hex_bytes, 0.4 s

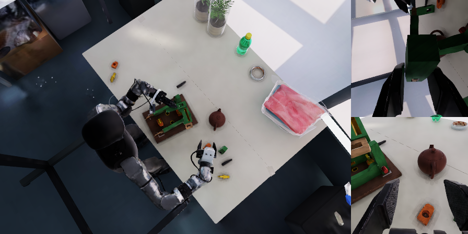R 143 1129 172, 16 34 92, 98 3 -19, 56. L -11 1085 341, 84 19 -50, -8 97 25, 26. Camera 1257, -1 97 26, 100 1 0

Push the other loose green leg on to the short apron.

52FA7270435977E998508800800800800800800FFF
